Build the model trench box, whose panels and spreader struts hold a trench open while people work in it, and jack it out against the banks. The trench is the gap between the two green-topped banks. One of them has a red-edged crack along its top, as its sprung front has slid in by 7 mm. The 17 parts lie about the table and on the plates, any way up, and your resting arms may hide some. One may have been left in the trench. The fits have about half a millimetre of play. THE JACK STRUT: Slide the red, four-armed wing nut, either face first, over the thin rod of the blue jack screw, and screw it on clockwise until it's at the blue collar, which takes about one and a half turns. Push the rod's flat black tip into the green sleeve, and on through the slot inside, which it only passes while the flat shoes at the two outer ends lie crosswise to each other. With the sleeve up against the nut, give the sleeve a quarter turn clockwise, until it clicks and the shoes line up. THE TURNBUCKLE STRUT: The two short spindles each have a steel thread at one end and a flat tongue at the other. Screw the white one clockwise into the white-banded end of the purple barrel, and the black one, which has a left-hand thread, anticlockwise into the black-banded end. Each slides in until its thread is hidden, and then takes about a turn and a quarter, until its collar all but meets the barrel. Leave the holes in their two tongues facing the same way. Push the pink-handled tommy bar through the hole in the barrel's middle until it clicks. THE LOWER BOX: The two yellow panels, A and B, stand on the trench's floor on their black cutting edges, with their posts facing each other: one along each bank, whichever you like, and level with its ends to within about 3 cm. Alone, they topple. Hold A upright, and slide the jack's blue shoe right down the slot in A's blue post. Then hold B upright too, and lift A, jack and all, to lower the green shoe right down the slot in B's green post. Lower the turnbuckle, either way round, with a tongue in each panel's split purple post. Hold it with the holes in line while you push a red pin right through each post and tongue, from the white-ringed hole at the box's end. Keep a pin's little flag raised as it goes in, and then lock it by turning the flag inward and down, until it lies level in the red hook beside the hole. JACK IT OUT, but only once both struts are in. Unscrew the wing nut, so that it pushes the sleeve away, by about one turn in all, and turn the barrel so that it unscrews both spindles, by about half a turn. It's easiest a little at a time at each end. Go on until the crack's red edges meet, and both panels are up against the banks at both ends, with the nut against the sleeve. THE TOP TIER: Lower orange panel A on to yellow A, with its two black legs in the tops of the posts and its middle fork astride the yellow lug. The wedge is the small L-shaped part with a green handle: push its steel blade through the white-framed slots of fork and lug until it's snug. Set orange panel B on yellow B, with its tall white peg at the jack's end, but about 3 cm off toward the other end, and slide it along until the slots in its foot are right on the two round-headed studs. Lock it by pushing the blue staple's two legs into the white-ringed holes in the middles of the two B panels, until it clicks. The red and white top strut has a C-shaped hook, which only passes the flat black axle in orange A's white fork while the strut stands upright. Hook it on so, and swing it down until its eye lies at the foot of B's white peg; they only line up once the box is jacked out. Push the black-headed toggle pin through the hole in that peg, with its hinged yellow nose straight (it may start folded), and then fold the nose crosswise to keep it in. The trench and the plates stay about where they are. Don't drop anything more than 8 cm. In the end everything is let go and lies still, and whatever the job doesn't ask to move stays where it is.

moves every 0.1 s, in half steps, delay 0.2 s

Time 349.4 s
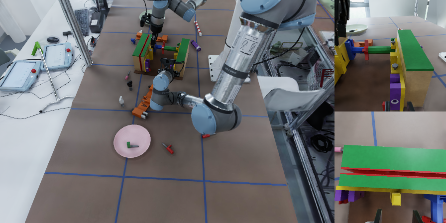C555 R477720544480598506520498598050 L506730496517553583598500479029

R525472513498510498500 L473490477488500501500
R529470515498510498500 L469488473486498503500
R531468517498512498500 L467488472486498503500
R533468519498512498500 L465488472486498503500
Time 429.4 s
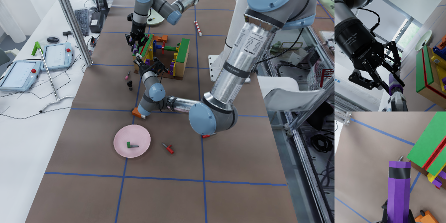C555 R452700503474595485590530532031 L459696485462510592554584513011

L496500504484504539490
L498502504484504537490
L498502504484504537490
L498502504484504537490
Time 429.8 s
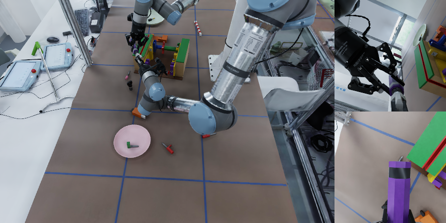C555 R452700503474595485590530532031 L459695485462510592537593505011

L498500506484504537490
L498500506486504539490
L498500506486504539490
L498500506486504539490
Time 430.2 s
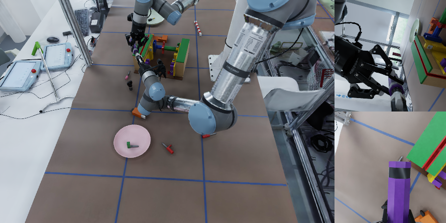C555 R452700503474595485590530532031 L459695485462510592524597499011

L498500504489502529490
L498500504493502520490
L498502504494500510490
L498502504496500506490
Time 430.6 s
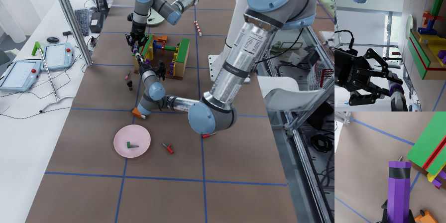C555 R452700503474595485590530532031 L459695486462509592507599493011

L500500500500500500490
hold
hold
hold
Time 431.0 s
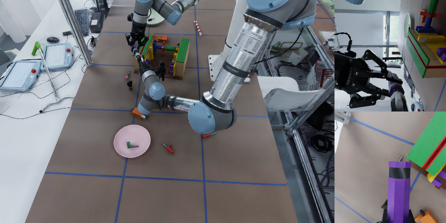C555 R452700503474595485590530532031 L459695486462510592504600491011

hold
hold
hold
hold
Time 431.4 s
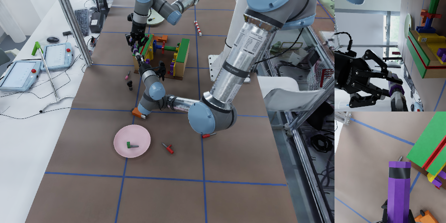C555 R452700503474595485590530532031 L459695486462509592505600492011

L498502500
L498502502
L496502504
L496502506
L494502508
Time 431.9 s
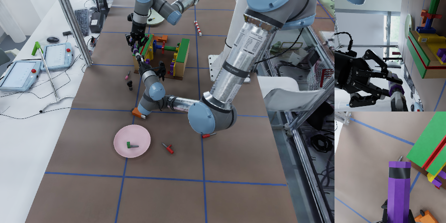C555 R452700503474595485590530532031 L459695486462509592505600492011

L496500506
L496502506
L496502508
L496502508
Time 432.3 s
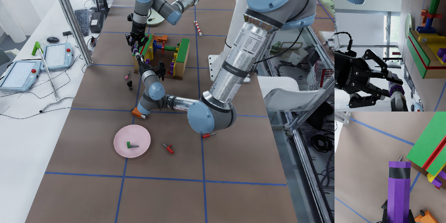C555 R452700503474595485590530532031 L458695487462509592505600492011

L496502508
L496502508
L496502508
L496502508
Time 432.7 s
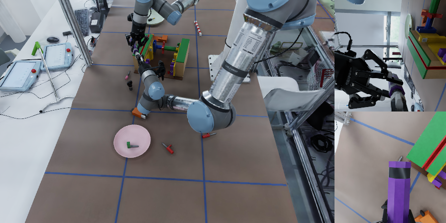C555 R452700503474595485590530532031 L458696487462509592505600492011

L496502506
L498500504
L498500504
hold
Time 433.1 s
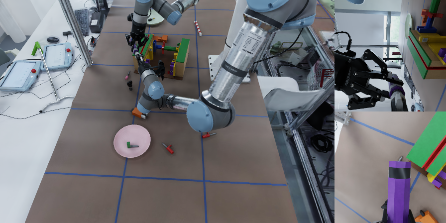C555 R452700503474595485590530532031 L458696488462509592505600492011

hold
L498500502493500516490
L498500502487502531490
L500500502482504545490
L500498502478504553490
L500498502477506559490
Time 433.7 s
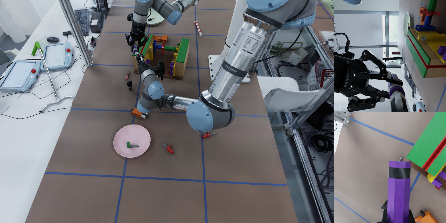C555 R452700503474595485590530532031 L458696488462509592500599490011

L500498504477506561490
L498498504477506561490
L498498506477506561490
L498498506477506561490
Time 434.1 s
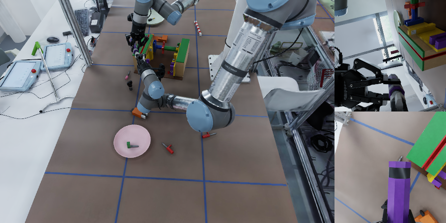C555 R452700503474595485590530532031 L458696489462509592476595481011

L498498506477506561490
L498498506477506563490
L498500506477506563490
L498500506477506563490
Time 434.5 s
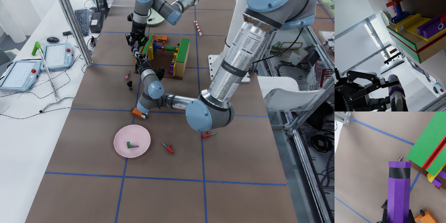C555 R452700503474595485590530532031 L457695489462508592452584473011

L500500506477506561490
L500500506477506561490
L500500506475506561490
L500500504475506561490
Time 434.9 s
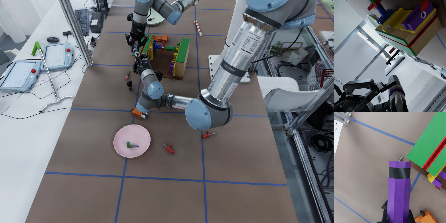C555 R452700503474595485590530532031 L457695490463507593432565468011

L500500504475506561490
L500500504475506561490
L500500502477506561490
L502500502477506561490
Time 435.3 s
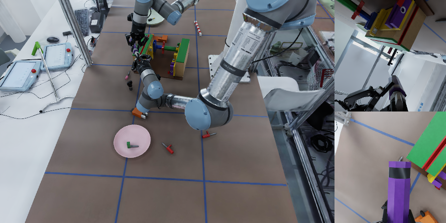C555 R452700503474595485590530532031 L457695490463507593418545464011

L502500502477506563490
L502500502477506563490
L502500502475506563490
L500500502475506561490
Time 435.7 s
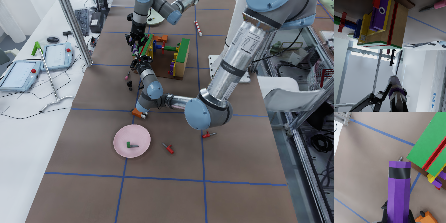C555 R452700503474595485590530532031 L458695490464507593409519463011

L500500504475506561490
L500500504475506561490
L500500504477506561490
L500500502477506561490
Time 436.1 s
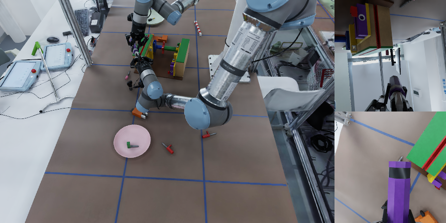C555 R452700503474595485590530532031 L458695491465507593407488466011

L500500502477506563490
L500500502477506563490
L500500502475506563490
L500500502475506561490
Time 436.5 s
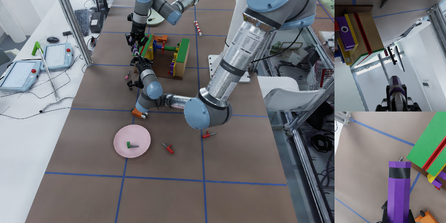C555 R452700503474595485590530532031 L458695491465507593412465470011

L500500500475506561490
L500500500477506561490
L500500500477506561490
L500500500477506563490
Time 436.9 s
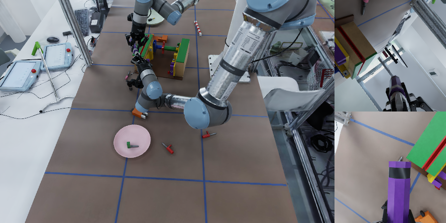C555 R452700503474595485590530532031 L458695491466507594423440477011

L500500500477506563490
L498500502477506563490
L498500502475506563490
L498500504475506561490
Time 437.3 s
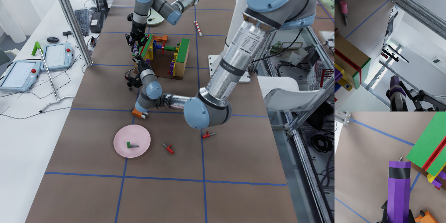C555 R452700503474595485590530532031 L458696491466507594441421485011

L498500504475506561490
L498500504477506561490
L498500504477506561490
L498500502477506561490
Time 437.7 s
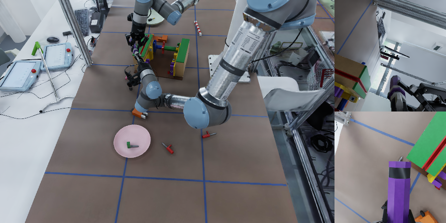C555 R452700503474595485590530532031 L458696491467508594464407495011

L498498502477506563490
L498498500477506563490
L498498500475506563490
L498498500475506563490
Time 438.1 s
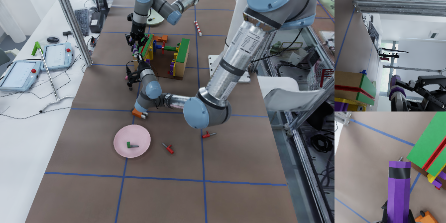C555 R452700503474595485590530532031 L458696491467509594492401506011

L498498500477506563490
L500498500477506561490
L500498500477506561490
L500498500477506561490
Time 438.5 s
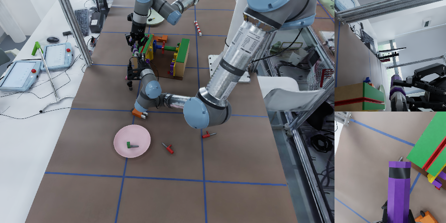C555 R452700503474595485590530532031 L458696491467510594518403516011

L500498500477506563490
L500498498477506563490
L498498498477506563490
L498498498477506563490
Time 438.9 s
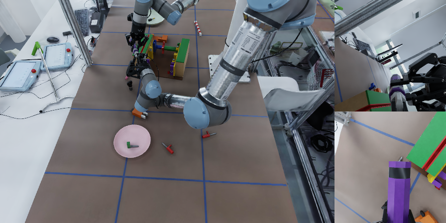C555 R452700503474595485590530532031 L458697491467510594542413525011

L498498498477506563490
L498498498475506561490
L498498498475506561490
L498498498482504547490
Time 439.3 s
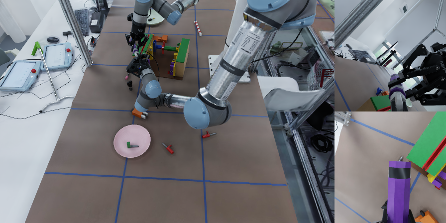C555 R452700503474595485590530532031 L458697491467511594564430531011

L500498498487502533490
L500498498493502518490
L500498500496500510490
L500500500500500500490
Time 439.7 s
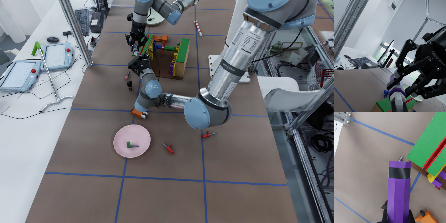C555 R452700503474595485590530532031 L458697491466511593577447535011

L500500500500500500490
hold
hold
hold
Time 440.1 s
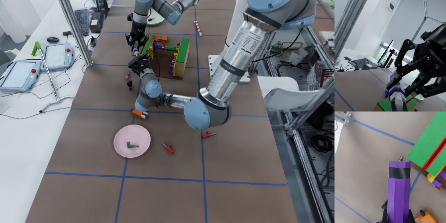C555 R452700503474595485590530532031 L458697491466511593579449535011

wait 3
L500500500489502529490
L498500500479504557490
L498500500468506584490
L496500500461508602490
L496500498457508610490
L496500498455508614490
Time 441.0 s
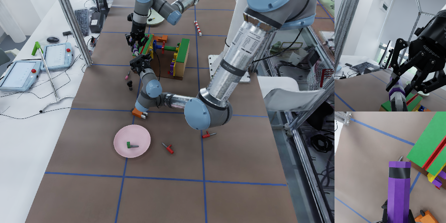C555 R452700503474595485590530532031 L458697491465512593587467537011

L496498498455508616490
L496498500455510616490
L494498502455510618490
L494498502455510618490
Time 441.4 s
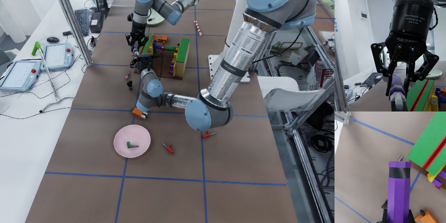C555 R452700503474595485590530532031 L457697491463512592592517535011

L494498504455510618490
L494498504455508618490
L494498506455508618490
L496496504455508618490
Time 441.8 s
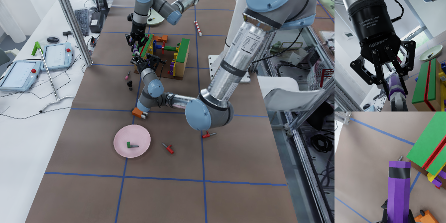C555 R452700503474595485590530532031 L457697491462510592573565523011

L496496504455508618490
L498496504453508618490
L498496504453508618490
L498496502453508618490
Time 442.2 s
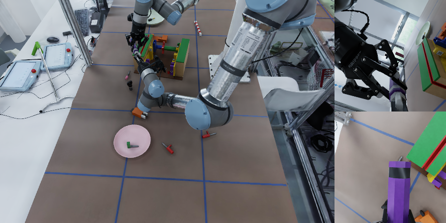C555 R452700503474595485590530532031 L456696491460508591533594506011

L498496502455510618490
L500496502455510618490
L500498504455510618490
L500498504455508618490
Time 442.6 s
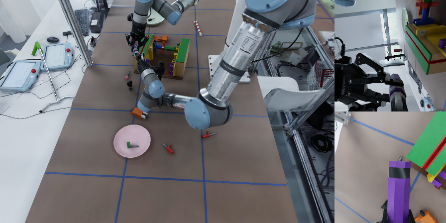C555 R452700503474595485590530532031 L456696492460506592484598487011

L500498504455508618490
L500498506455508618490
L500498506453508618490
L500500508453508618490
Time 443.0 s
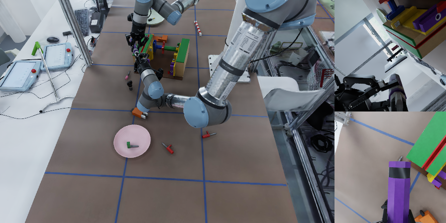C555 R452700503474595485590530532031 L456695492462504592444579474011

L500500508453508618490
L500500506453510618490
L500500504453510616490
L502500504453510616490
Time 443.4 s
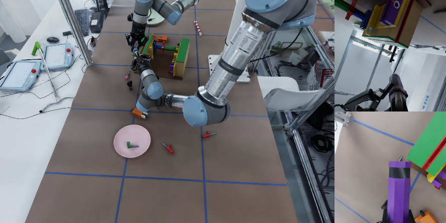C555 R452700503474595485590530532031 L457695493463502593412530464011

L500500502466508590490
L500500502477504561490
L498500502488502535490
L498500500493500518490
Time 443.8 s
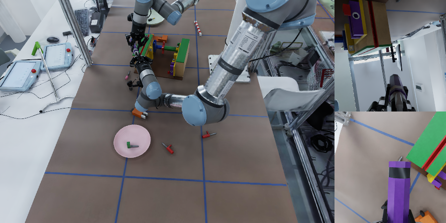C555 R452700503474595485590530532031 L457695493466503594407482467011

L500500500500500500490
L500500500500500500490
hold
L500500498
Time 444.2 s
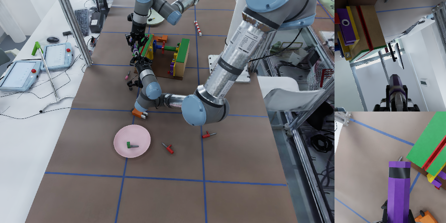C555 R452700503474595485590530532031 L457695493466503594410471468011

L502500496
hold
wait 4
L500500500500500500519
L500500500500500500519
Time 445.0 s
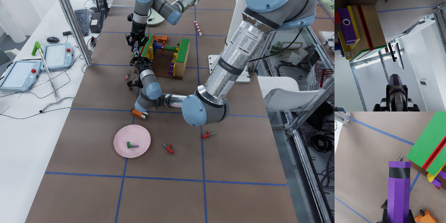C555 R452700503474595485590530532031 L457695493466503594410472468011

L500500500500500500519
L500500500500500500519
L500500500500500500517
hold
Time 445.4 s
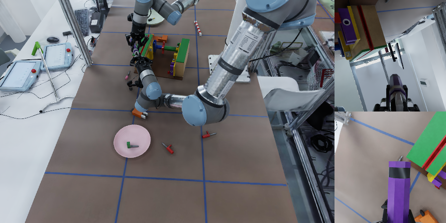C555 R452700503474595485590530532031 L457695493466503594410472468020

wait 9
L504500490
L507500478
L511500469
L512500459
L514498455
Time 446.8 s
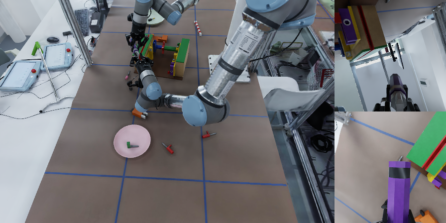C555 R452700503474595485590530532031 L458695492466503594410472468030

L514498453
L516498451
L516498451
L516498451
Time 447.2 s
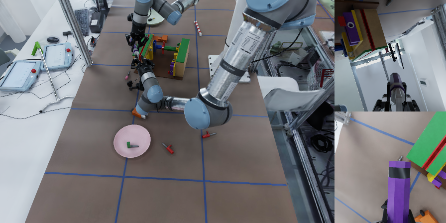C555 R452700503474595485590530532031 L459695488466503594409472468030

L514498457
R500500500510462508490 L508500464492494502500
R500500500523422513490 L503504472484488507500
R500500500533384519490 L497508476470480511500
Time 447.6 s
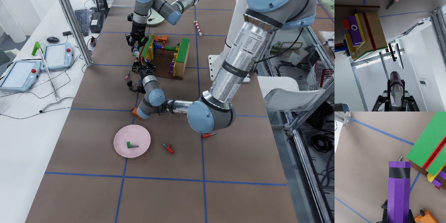C555 R452700503474595485590530532031 L461695482466503594409472468030

R500500500539360522490 L493510476461472516500
R500500500543346524490 L491514480453470518500
R500500500545340524490 L489516480447470520500
R500500500545338526490 L487516483443474521500
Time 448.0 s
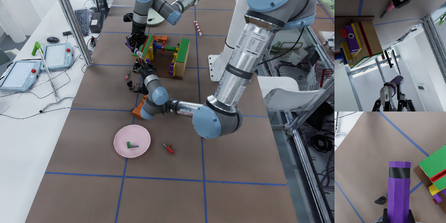C555 R452700503474595485572530563031 L461695479461509592412466466030

R500500498545336526490 L483516483441476521500
R500500498545336526490 L479518485437482519500
R500500498545334526490 L477518487437486519500
R500502498547334526490 L474520491435490517500
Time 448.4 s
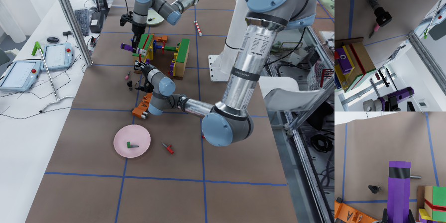C555 R452700503474595485505517598031 L460697477448526581421449465030

R502502498547334526490 L472520493435494517500
R502502502535362522490 L468522495435500515500
R502502506523392519490 L464522496433504513500
R501502514511414518490 L462524498432508509500
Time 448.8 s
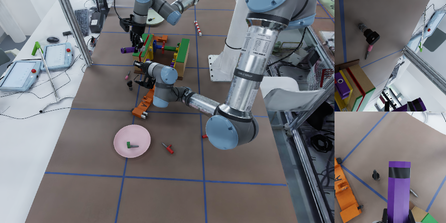C555 R452700503473595485448499585031 L457699476442540571426437475030

R501504524503428518490 L462524504434512505500
R498502536497436518490 L462528504436516501500
R496502542495438518490 L464530506438518499500
R498502536497452514490 L472524503452514498500
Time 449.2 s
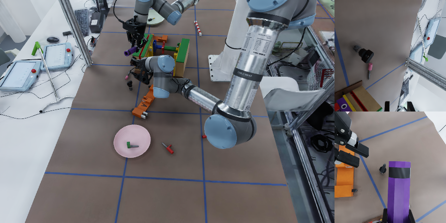C555 R452700504473594481415485550031 L452703476441557557430429499030

R498502538497456514490 L474524503456516496500
R498502540497456516490 L474524505458518492500
R498502538497462514490 L478522505462516492500
R498500542497460516490 L478526503461518490500
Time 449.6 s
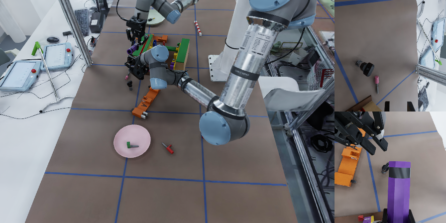C555 R451699509472592473407480530031 L449706477445570546430432519030

R498500544495460516490 L478528503461518488500
R498500542497462516490 L480528501463518486500
R498502544495462518490 L480530501463520484500
R496502546497460520490 L480532501463520482500
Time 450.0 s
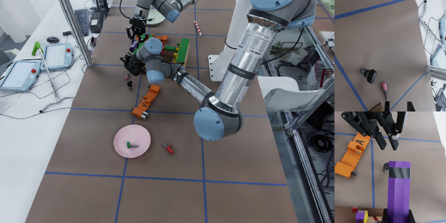C555 R451699513471590467405475517031 L447709478450577539429438533030

R498502544497462518490 L482532501465520482500
R496502546497460520490 L484532501465520478500
R498500546497462520490 L484532501467520477500
R498500544497462520490 L486532501469520475500
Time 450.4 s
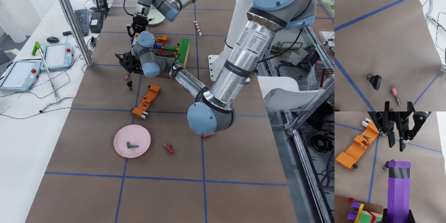C555 R450699519470587460406467500031 L444713478460587529429450550030

R500500534497472516490 L490524500477514481500
R499502532497474516490 L490524498479514481500
R499502530497474516490 L492522498479514481500
R499502530497474516490 L492524498479514481500
